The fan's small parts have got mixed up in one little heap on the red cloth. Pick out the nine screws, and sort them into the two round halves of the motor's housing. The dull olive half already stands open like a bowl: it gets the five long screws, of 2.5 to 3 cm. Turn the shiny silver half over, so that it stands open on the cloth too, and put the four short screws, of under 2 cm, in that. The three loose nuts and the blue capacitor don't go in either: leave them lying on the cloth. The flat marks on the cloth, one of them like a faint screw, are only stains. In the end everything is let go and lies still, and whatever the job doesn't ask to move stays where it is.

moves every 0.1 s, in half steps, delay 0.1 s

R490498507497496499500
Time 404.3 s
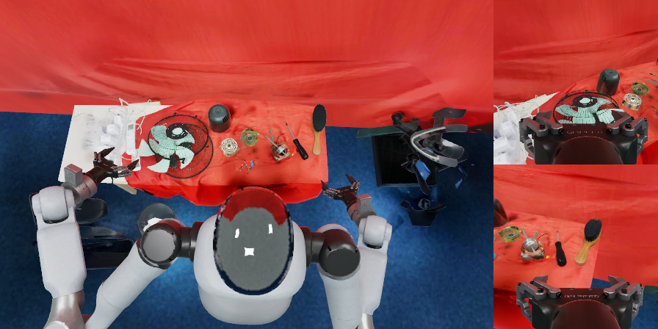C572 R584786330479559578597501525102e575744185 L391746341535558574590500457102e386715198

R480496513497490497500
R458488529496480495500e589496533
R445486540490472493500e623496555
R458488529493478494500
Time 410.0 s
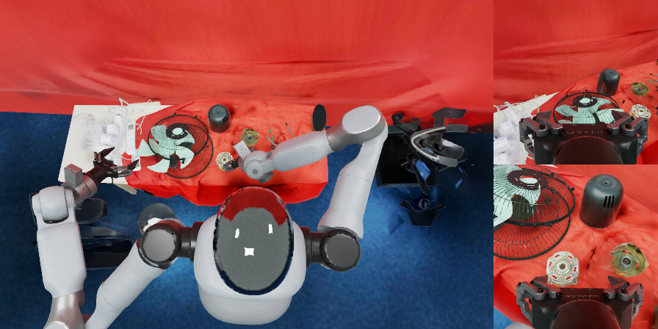C572 R484800353471587541580499560102e583689337 L391746341535558574590500457102e386715198

R491502465e491520504
R492502477e496516502
R494500481499502503500
R495500485
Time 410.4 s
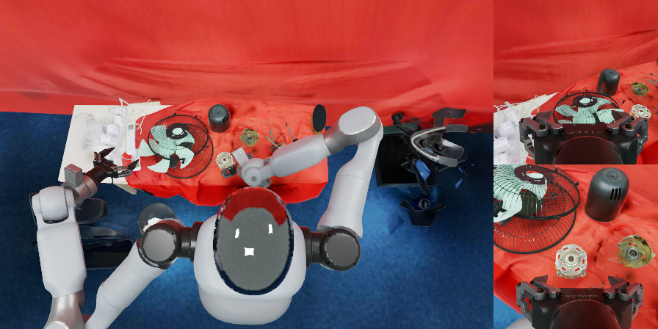C572 R482801348472587541581499559102e581692338 L391746341535558574590500457102e386715198

R495502483500502500500
R495500485
R495500483
R495500485498502501500
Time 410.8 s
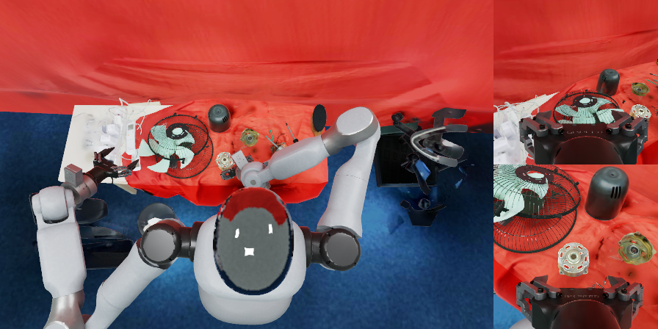C572 R482801345472587542582499557102e580693339 L391746341535558574590500457102e386715198

R496502486
R496500491
R498500495
R498500496
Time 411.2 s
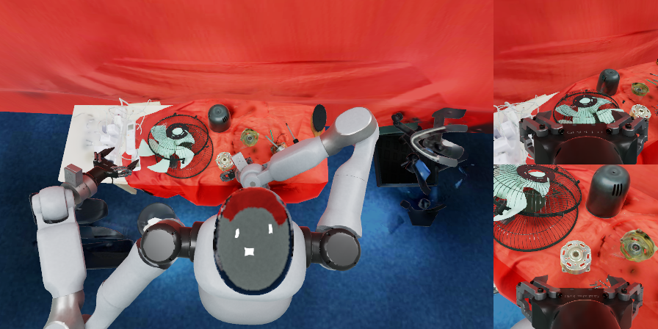C572 R482801344472587541583500556102e580694339 L391746341535558574590500457102e386715198

R498500496
hold
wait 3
R488522516
R475544533500496500500
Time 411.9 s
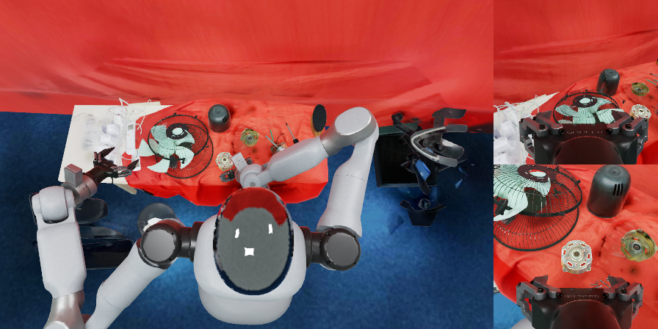C572 R481801343472587541582500557102e579694339 L391746341535558574590500457102e386715198

R480542533
R483542536
R474548540502496499500
R480542533
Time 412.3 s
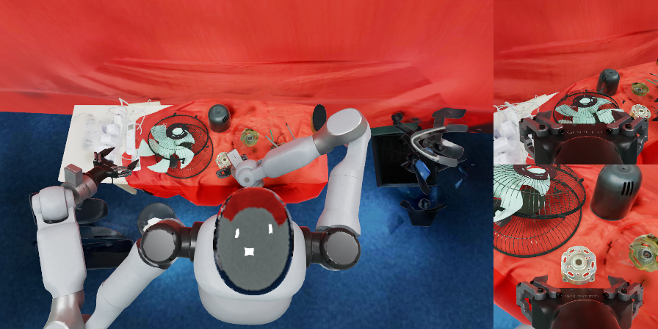C572 R476809350471587540581500558102e575699340 L391746341535558574590500457102e386715198

R489536525
R488536518
R491534515
R492526512
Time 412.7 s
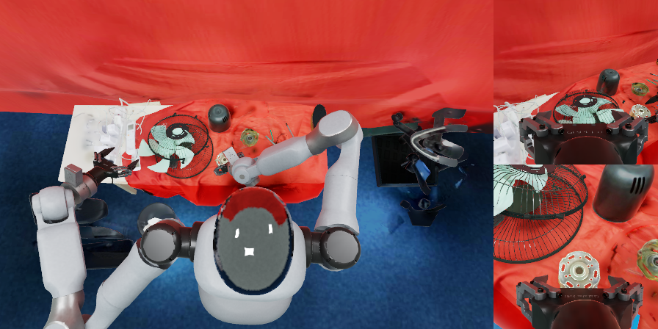C572 R473817354471586541581500559102e571703341 L391746341535558574590500457102e386715198

R497514508500500500460
R500508504500500500460e492492501
R501504502500498500460e495490502
R503502501499498498474
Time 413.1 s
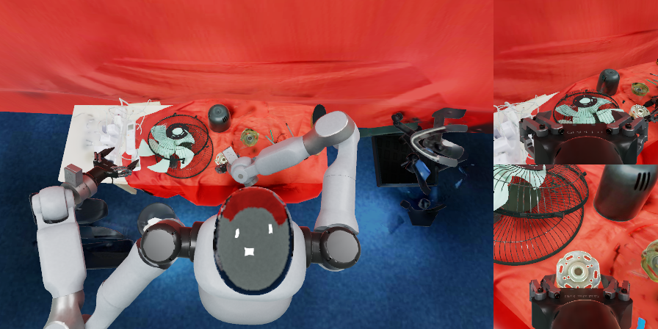C572 R472819356470586541581500559077e569704341 L391746341535558574590500457102e386715198

R503502501499500498474
R503502501500500500474
R503490501
R503478501
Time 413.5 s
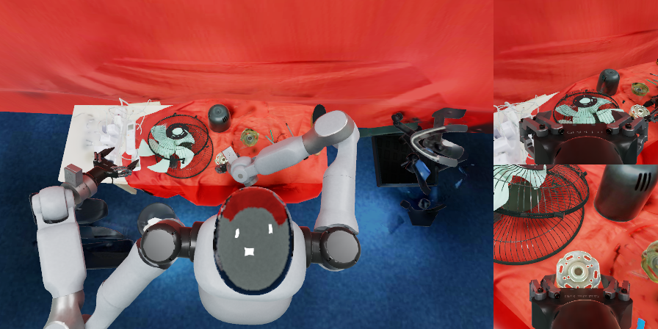C572 R472819355471587540581500559077e569703341 L391746341535558574590500457102e386715198

R511452491
R520434480
R512456484
R503484497
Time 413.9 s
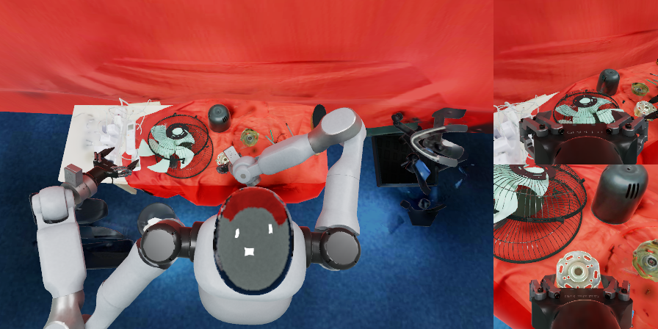C572 R474811353471587540581500559077e572698341 L391746341535558574590500457102e386715198

hold
R503498503
hold
R502498504
R502498504
R502498504
R502498504
R502498504
R502498504
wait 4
R501494502498500505490
R500488504496500511490
R502474510489500520490
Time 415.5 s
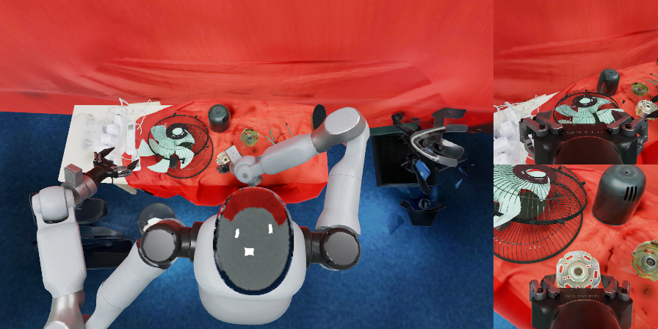C572 R474809353468586539580502559077e576697340 L391746341535558574590500457102e386715198

R503462512487502530490
R507454521487504534490
R507454515483502536490e580480464
R508452518485502535490e571478464
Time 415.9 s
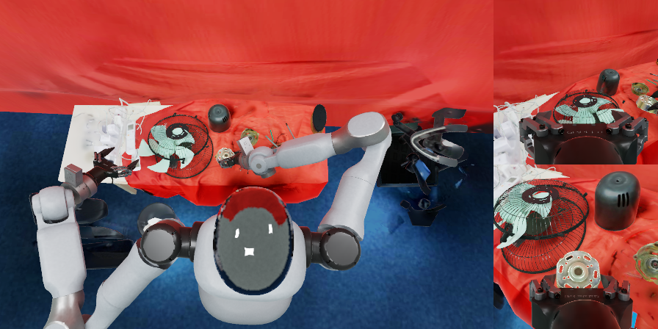C572 R474801354450581531577526558077e591695334 L391746341535558574590500457102e386715198

R510454522485502535490
R512458521485504535490
R512458521485504535490
R508458518483502536490e540500471
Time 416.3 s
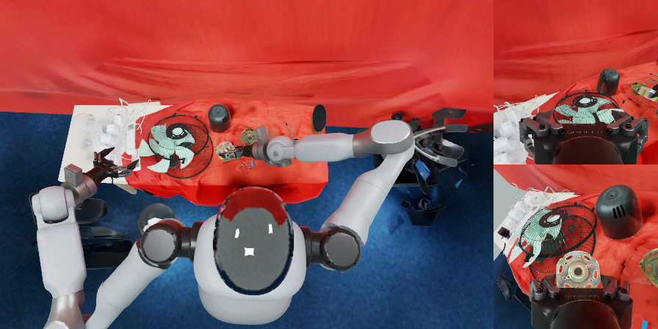C572 R475791357430568522567552553077e604694327 L391746341535558574590500457102e386715198

R507458521482502534490e528496479
R511458524484504533490
R510458522485504535490
R511460519483502536490
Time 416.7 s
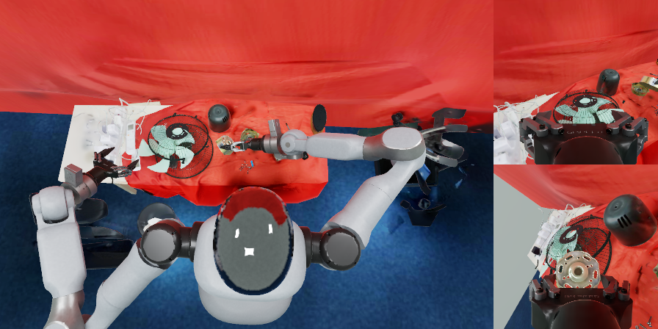C572 R475782360416552516553571546077e611695322 L391746341535558574590500457102e386715198

R509460520483502536490e503506497
R508460523482504534490e495500504
R508462518484502533490
R507460515485502535490
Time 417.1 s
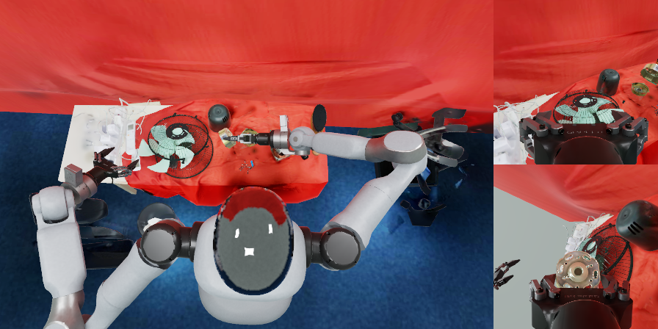C572 R476772363405530512532588535077e613698320 L391746341535558574590500457102e386715198

R508462518482502534490e487514510
R506460519482502534490e478508519
R505464515486500533490
R504464514485500535490
